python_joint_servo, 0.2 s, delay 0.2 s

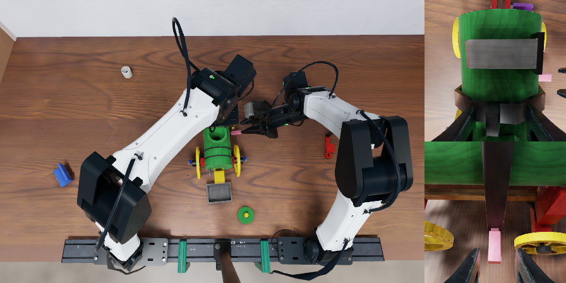R joints 7 118 73 -41 -55 -83, 354 -72 86, -5 82 -57, 100 5 -1, 24. L joints -36 111 99 -66 -8 -40, 344 19 172, 25 1 -97, 6 -100 1, 38. Camera 56 27 794, 34 0 -94, 0 -100 0
right.servo_j([0.131, 2.054, 1.274, -0.711, -0.960, -1.457])
right.gripper.move(0.024)
left.servo_j([-0.631, 1.943, 1.728, -1.158, -0.142, -0.699])
left.gripper.move(0.038)

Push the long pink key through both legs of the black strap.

left.servo_j([-0.637, 1.938, 1.852, -1.275, -0.149, -0.700])
